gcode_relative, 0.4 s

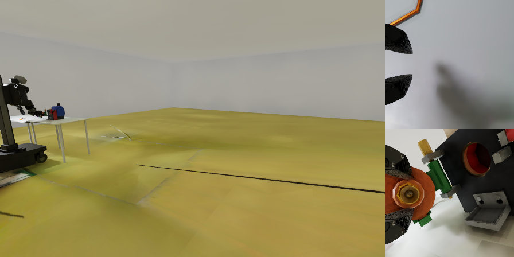R 310 -13 121, 69 68 -26, -47 13 -88, 50. L 322 567 76, 31 -7 -95, 0 -100 7, 35. Camera -1644 -3842 562, 90 38 -21, 39 -92 0

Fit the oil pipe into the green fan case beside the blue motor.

T1 G91 G1 X0.8 Y0.0 Z0.0 A0.0 B0.0 C0.0 S9.4
T2 G91 G1 X-13.5 Y74.2 Z-20.1 A2.3 B1.8 C22.6 S36.0
